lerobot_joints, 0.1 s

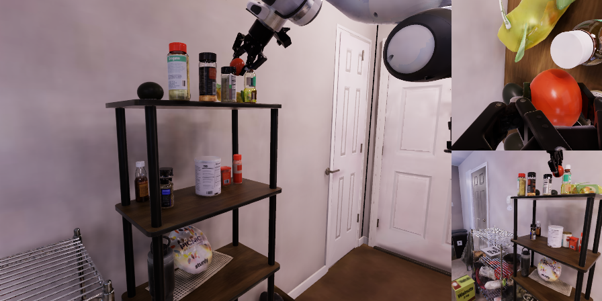R joints 5 23 -26 -51 31 114 -116, 783 -90 473, 68 13 -72, -71 -13 -70, 51. Camera 116 539 308, 75 -64 -14, -65 -76 -1
{"j1.pos": 5.4, "j2.pos": 23.3, "j3.pos": -26.2, "j4.pos": -50.9, "j5.pos": 30.7, "j6.pos": 113.8, "j7.pos": -115.9, "grip.pos": 58}

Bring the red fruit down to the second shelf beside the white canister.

{"j1.pos": 5.6, "j2.pos": 22.4, "j3.pos": -26.4, "j4.pos": -50.7, "j5.pos": 29.5, "j6.pos": 113.0, "j7.pos": -115.0, "grip.pos": 12}
